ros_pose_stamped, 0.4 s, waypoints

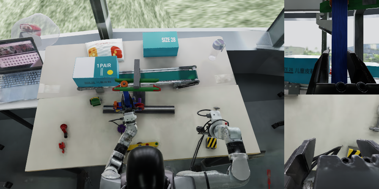R 247 -289 93, 34 19 -92, 1 -98 -20, 69. L 398 85 195, 85 13 51, 14 -99 1, 24. Camera -30 8 1063, 45 0 -90, -3 -100 -2
right_pose: {position: {x: 0.2474, y: -0.2893, z: 0.0933}, orientation: {x: -0.980, y: 0.014, z: -0.173, w: 0.098}}
right_gripper: {position: 0.0689}
left_pose: {position: {x: 0.3980, y: 0.0852, z: 0.1946}, orientation: {x: -0.491, y: -0.039, z: -0.868, w: 0.062}}
left_gripper: {position: 0.0239}

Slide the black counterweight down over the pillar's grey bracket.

right_pose: {position: {x: 0.2017, y: -0.3300, z: 0.0682}, orientation: {x: -0.996, y: 0.078, z: -0.025, w: 0.016}}
right_gripper: {position: 0.0701}
left_pose: {position: {x: 0.3955, y: 0.0529, z: 0.1963}, orientation: {x: -0.491, y: 0.026, z: -0.870, w: -0.049}}
left_gripper: {position: 0.0000}
